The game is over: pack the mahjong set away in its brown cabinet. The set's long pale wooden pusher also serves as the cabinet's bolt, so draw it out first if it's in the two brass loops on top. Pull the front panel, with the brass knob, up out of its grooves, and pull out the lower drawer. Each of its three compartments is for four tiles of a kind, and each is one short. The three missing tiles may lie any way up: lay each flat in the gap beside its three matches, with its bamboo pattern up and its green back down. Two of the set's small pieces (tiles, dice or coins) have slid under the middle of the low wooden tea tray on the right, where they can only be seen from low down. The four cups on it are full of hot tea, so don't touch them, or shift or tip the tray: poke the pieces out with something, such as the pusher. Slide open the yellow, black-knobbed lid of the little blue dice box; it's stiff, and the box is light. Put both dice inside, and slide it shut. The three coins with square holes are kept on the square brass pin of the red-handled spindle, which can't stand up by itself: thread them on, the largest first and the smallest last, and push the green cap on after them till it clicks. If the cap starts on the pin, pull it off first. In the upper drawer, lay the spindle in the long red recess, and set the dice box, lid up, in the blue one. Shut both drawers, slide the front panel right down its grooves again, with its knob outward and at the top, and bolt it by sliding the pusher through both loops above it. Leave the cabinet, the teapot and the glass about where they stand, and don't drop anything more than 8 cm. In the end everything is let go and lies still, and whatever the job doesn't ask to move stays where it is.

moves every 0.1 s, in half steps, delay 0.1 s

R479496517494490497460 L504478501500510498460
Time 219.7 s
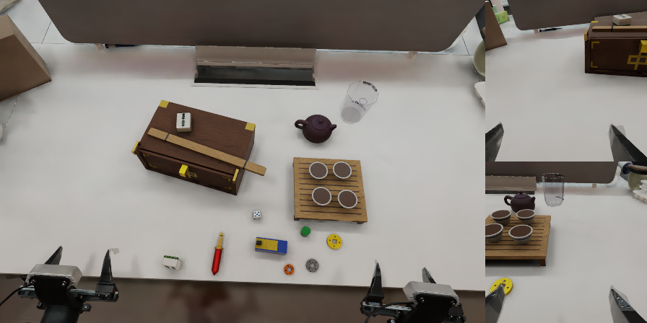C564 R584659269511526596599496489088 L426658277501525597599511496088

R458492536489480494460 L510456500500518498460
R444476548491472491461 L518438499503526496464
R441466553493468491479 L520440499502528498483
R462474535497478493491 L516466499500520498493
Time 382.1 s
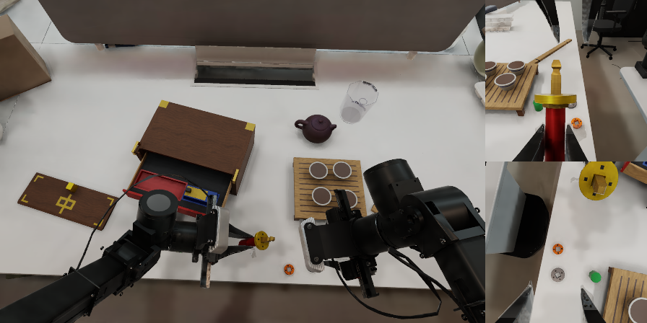C564 R541645274455589495483497599040 L510651279597526497497500400016

R516558499506488475500
R516558501506486475500
R516556501504486474500
R516556501504488474500
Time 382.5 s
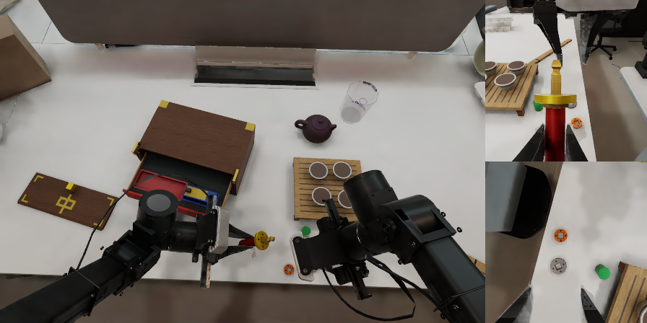C564 R543656273468595495475497597040 L510651279597526497497500400016

R514552498504488476500
R514544500505490479500
R512534500505492483500
R510520502502494486500
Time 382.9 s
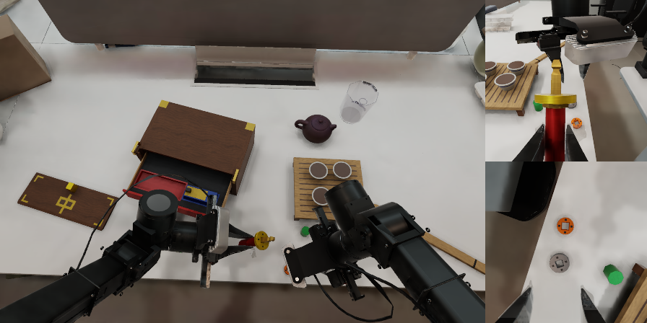C564 R545665273480598495468498595040 L510651279597526497497500400016

R510518500502494488500
R511518498502494488500
R510518500502496488500
R510518500502496490500
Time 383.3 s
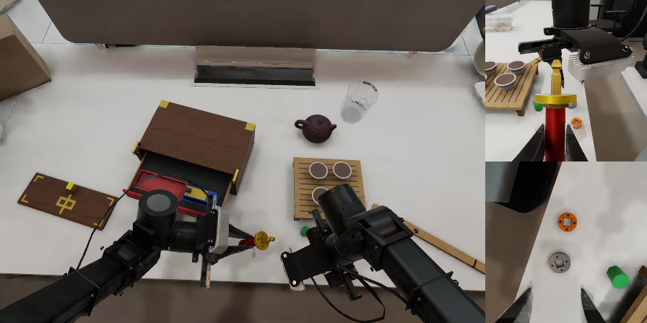C564 R545669273485599496465499594040 L510651279597526497497500400016

R511518498502496490500
R509516497500496490500
R508514499500496490500
R508508499501496492500
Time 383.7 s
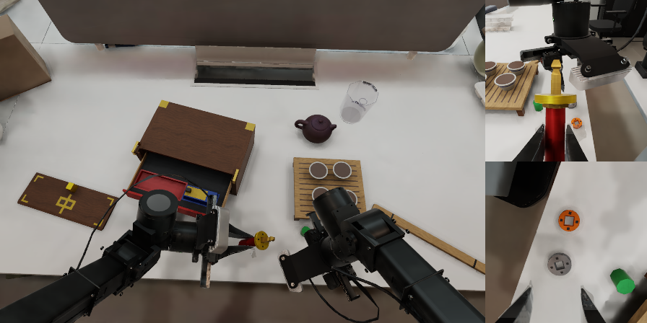C564 R546672273489599496464499593040 L510651279597526497497500400016

R509504497501498494500
R507502497
R506500499
R506500499
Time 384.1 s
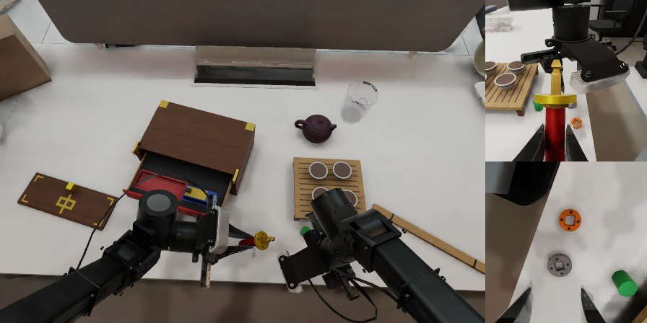C564 R546673273490599496463499593040 L510651279597526497497500400016

R508500499
R507500497
R505500497
hold
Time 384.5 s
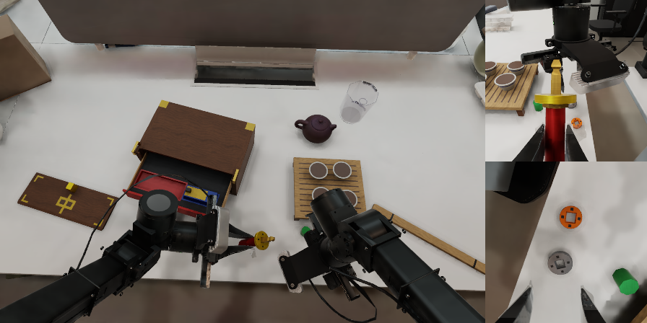C564 R547673273491600497463500593040 L510651279597526497497500400016

hold
hold
R500504500500514500500
R498508500500530500500
R498508502500540500500
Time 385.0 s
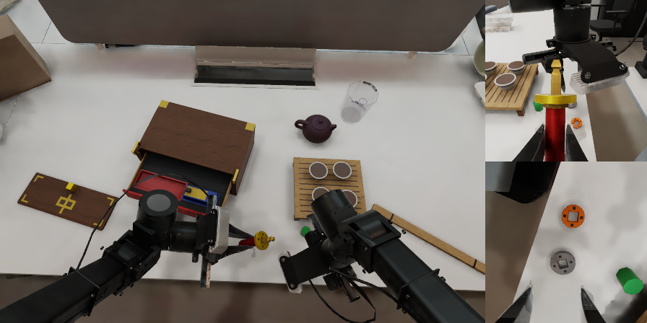C564 R547673273492600496467501594040 L510651279597526497497500400016

R497508504502542500500
R497510504502542500500
R497510504502544502500
R497510504502544502500
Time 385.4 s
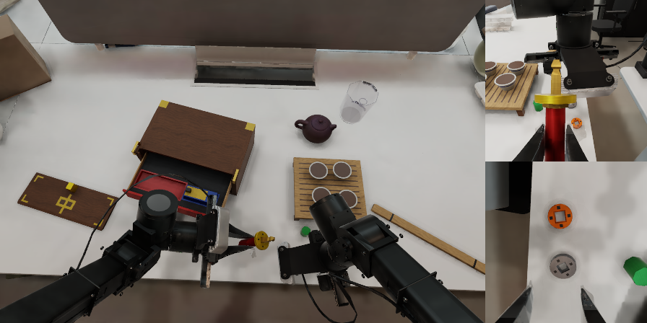C564 R547675272492600498491501600040 L510651279597526497497500400016

R497508504502544502500
R497508506502544500500
R495508505502544500500
R497510504502544500500
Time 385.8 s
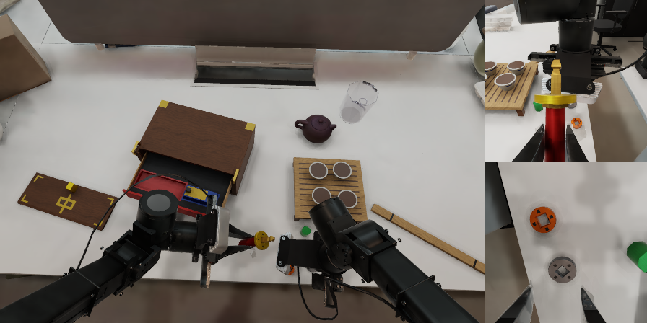C564 R547677272492600500517501598040 L510651279597526497497500400016

R497510504502544502500
R497516506502528502500
R495522507502512502500
R495526507
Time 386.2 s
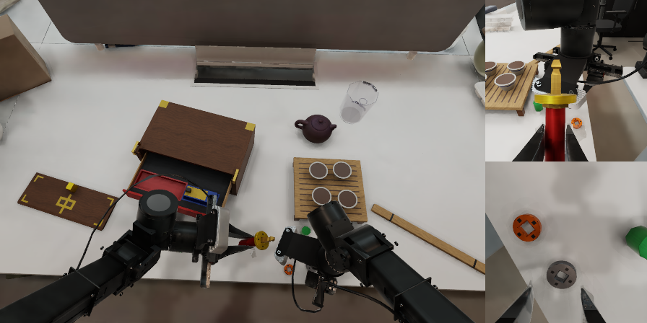C564 R547680272492600502537501593040 L510651279597526497497500400016

R495528505
R495520505
R497514506
R497508506
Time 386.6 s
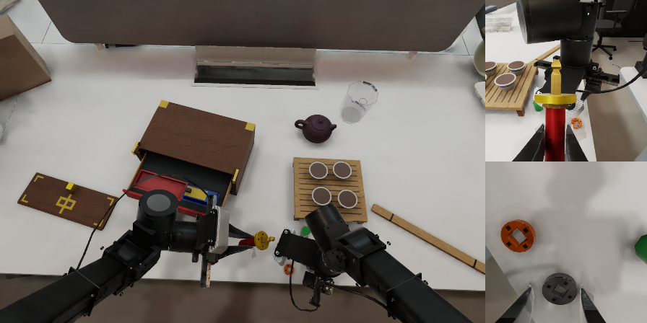C564 R546684272492600502538501593040 L510651279597526497497500400016

R497504504
R497502504502502500460
R497502504502502500460
R499502504502502500473
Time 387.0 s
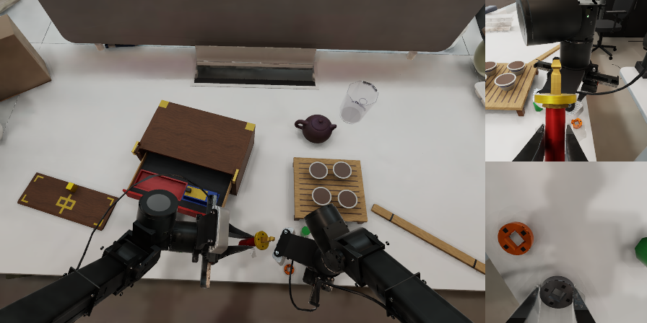C564 R546684272492600503538501593028 L510651279597526497497500400016

R499502504500502500473
R499502504502502500473
R500484502
R500466502
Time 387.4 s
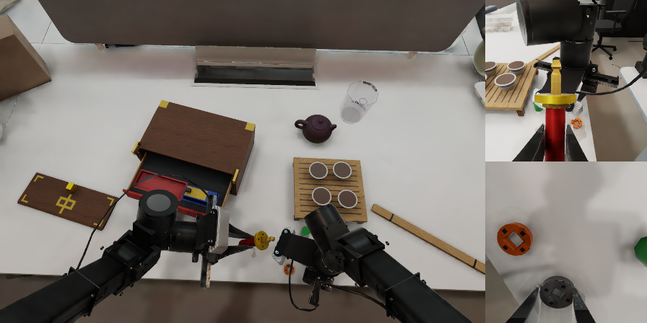C564 R546684272492600503538500592028 L510651279597526497497500400016

R500470500
R500484498
R501496496
R500496498
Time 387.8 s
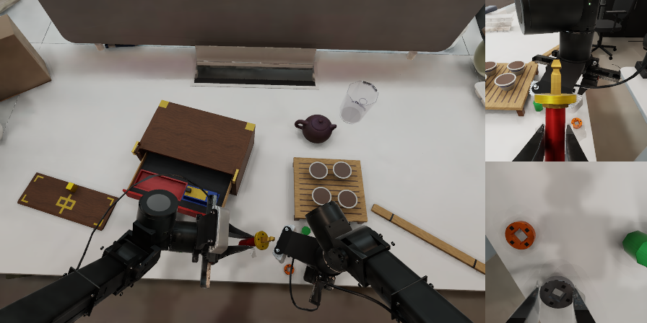C564 R546681273492600504539500592028 L510651279597526497497500400016

R500496498
R500496498
hold
hold
hold
